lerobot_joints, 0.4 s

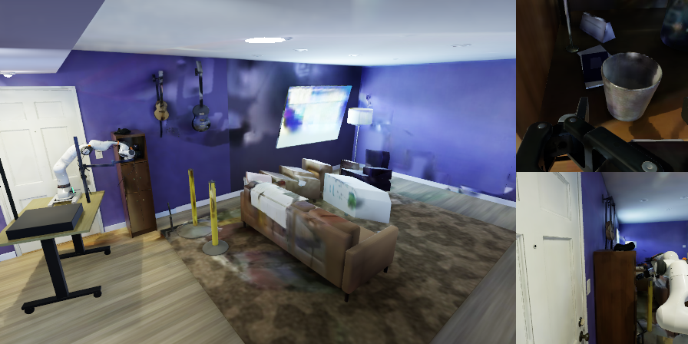R joints -83 43 6 -71 65 101 70, 688 362 89, -17 90 -41, 98 18 -1, 88. Camera 1018 -3515 1035, 35 89 -31, 93 -36 0
{"j1.pos": -83.3, "j2.pos": 42.9, "j3.pos": 5.6, "j4.pos": -71.1, "j5.pos": 64.7, "j6.pos": 101.2, "j7.pos": 70.0, "grip.pos": 100}

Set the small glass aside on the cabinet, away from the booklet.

{"j1.pos": -80.0, "j2.pos": 43.4, "j3.pos": 5.9, "j4.pos": -71.4, "j5.pos": 64.0, "j6.pos": 106.1, "j7.pos": 70.3, "grip.pos": 100}
